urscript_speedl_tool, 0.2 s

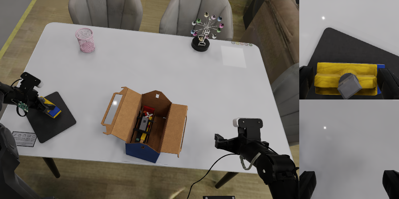R 332 624 232, -1 79 61, 100 0 2, 77. L -369 740 407, 25 89 39, 84 -1 -54, 75. Camera 814, 8 86 51, 100 -9 0

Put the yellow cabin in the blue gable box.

speedl(in_tool([0.000, 0.000, 0.000, 0.00, 0.00, 0.00]), a=5) # right
rq_move(33) # right
speedl(in_tool([0.106, 0.020, -0.146, 0.13, 0.03, 0.10]), a=5) # left
rq_move(71) # left
